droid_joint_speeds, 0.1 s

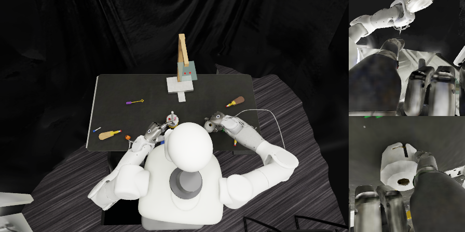R joints 69 -63 -10 99 -128 11 8, 411 -188 39, 1 0 -100, -80 -59 0, 71, tips -51 -61 203, -49 -146 202, -17 -80 100, 3 -81 93, 21 -87 83. L joints -18 -33 68 108 -113 -32 34, 313 69 211, 31 -94 -17, 76 14 63, 46, tips -39 76 200, -37 131 201, -13 80 100, 8 81 93, 26 87 83. Camera 1 43 1275, 35 2 -94, 9 -100 1

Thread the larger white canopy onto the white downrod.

[0.10, -0.09, 0.05, 0.15, 0.05, 0.14, 0.04, 0.71, 0.000, 0.000, 0.000, 0.000, 0.000, 0.000, 0.000, 0.000, 0.000, 0.000, 0.000, 0.000, 0.000, 0.000, 0.000, 0.00, 0.00, 0.00, 0.00, 0.00, 0.00, 0.00, 0.50, 0.000, 0.000, 0.000, 0.000, 0.000, 0.000, 0.000, 0.000, 0.000, 0.000, 0.000, 0.000, 0.000, 0.000, 0.000]
